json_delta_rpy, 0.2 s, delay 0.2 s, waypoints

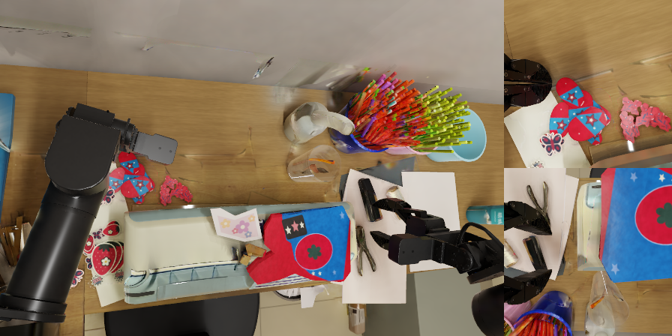R 281 -352 150, 25 7 -97, 97 0 25, 60. L 465 242 7, 2 0 -100, -96 26 -2, 0. Camera 316 197 842, 12 -33 -94, -4 -94 32

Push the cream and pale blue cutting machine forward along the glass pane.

{"right": {"position": {"x": 0.6, "y": -0.3, "z": 0.3}, "rotation": {"roll": 0.3, "pitch": 0.2, "yaw": 0.0}}, "left": {"position": {"x": -2.4, "y": -5.9, "z": -1.8}, "rotation": {"roll": 0.4, "pitch": 0.1, "yaw": 0.1}}}
